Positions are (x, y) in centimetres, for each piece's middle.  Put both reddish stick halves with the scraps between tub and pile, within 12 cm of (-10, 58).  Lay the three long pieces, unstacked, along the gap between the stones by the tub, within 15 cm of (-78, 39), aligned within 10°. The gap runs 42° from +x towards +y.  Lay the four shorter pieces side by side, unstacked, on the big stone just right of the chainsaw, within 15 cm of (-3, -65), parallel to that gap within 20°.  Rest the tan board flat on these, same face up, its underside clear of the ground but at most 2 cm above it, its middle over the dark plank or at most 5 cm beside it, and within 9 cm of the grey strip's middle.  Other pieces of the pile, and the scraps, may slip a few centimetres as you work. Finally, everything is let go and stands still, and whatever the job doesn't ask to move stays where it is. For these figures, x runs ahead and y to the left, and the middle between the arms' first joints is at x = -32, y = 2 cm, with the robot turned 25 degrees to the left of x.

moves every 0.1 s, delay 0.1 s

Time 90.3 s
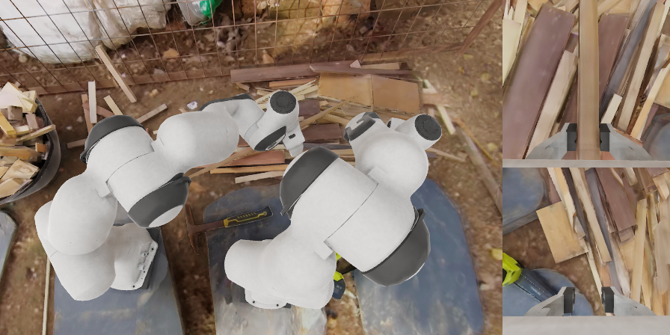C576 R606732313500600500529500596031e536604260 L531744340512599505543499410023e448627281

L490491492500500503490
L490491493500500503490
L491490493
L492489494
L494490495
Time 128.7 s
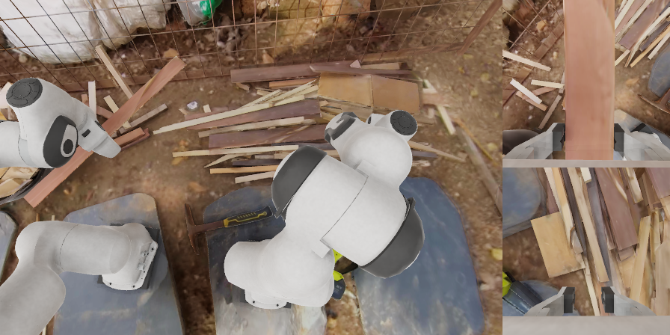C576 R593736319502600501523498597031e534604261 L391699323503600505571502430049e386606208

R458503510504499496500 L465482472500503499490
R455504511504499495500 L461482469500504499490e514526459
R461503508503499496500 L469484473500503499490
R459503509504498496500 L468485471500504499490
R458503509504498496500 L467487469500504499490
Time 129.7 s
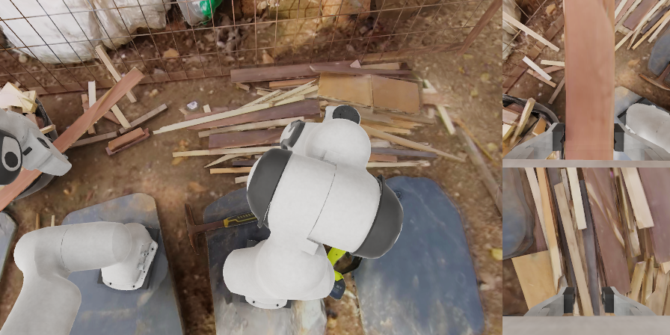C576 R566741329509599507514492599031e526603264 L365692308503600504572500430049e393615193

R463507508504498497500 L475494468501505499490
R462509506504498497500 L475496466501505499490
R461511505504498496500 L475498464501505499490e515526475
R457513505503497496500 L472500461501506499490e516526475
R464513503503498496500 L479500466502505498490
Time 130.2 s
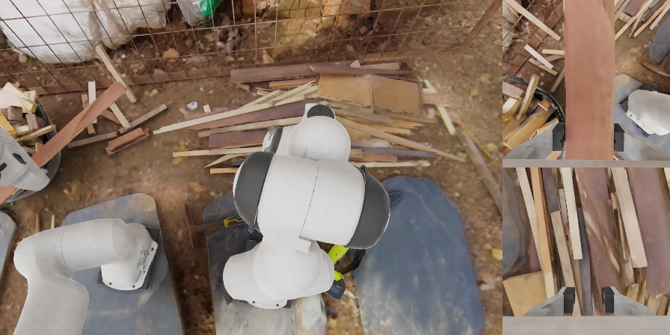C576 R551742333511599511509488599031e521603265 L352692298502600503571500429049e398619188

R463513498502498496500 L480501465502505498490
R463513493502498496500 L480502463502505499490
R460513489502497497500 L477504459501505500490
R466511490502498498500 L483503465502505499490
R467510483502498498500 L484504463502504499490
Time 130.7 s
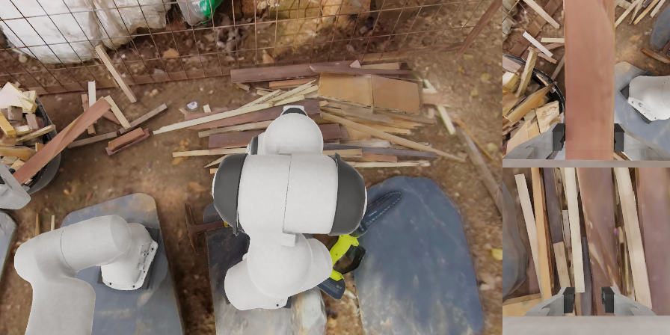C576 R536745333512598512504487599031e514604267 L341694287502600503570500429049e402623185

R470509476501498498500 L485505462502504499490
R468509470501497498500 L483507458502504499490e521527482
R473507473 L488506464502504499490e518526482
R472507470500498500500 L490507463502503499490
R473507467500498500500 L490507463503503499490
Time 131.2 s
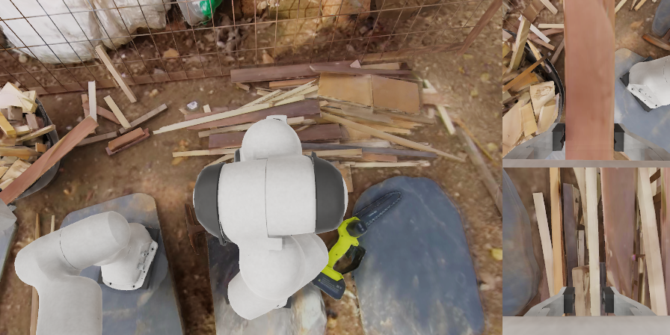C576 R525748325513598512499488599031e507604265 L332698275502600502571500429049e407626183

R471507463500498500500 L488509458502503500490
R475505469 L492507465502503499490
R479509474 L493509464503502499490
R485514481501500501500 L493510463503502500490e523524489
R489519484 L492513459503501500490e523524490
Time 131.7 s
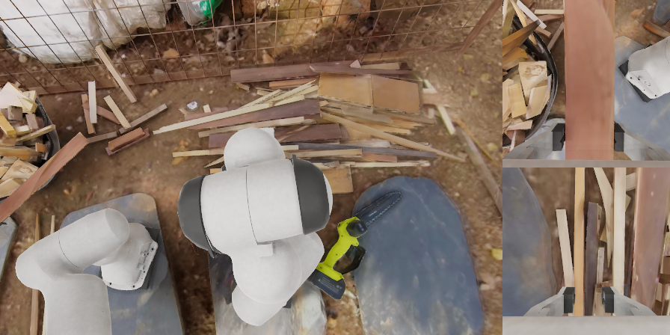C576 R516751315513599510495491599031e502604263 L325702262501600502573500431049e413629182

R494518488 L495510467503502500490
R498515492 L497510467504502500490
R500511494 L497511466504502501490
R499507496 L495514462503501501490
R498505498 L497511469504501501490
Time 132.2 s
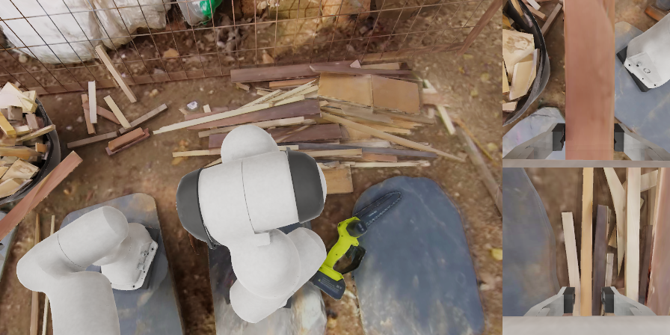C576 R514754312513599509495491599031e501606267 L320708247501600501575500434049e417631181

R498504498 L497513469504501501490e519519494
R499504498 L497514467503500501490e517518495
R500504497 L495517464503500501490
R501503498 L497513471504501501490
L497514470504500501490
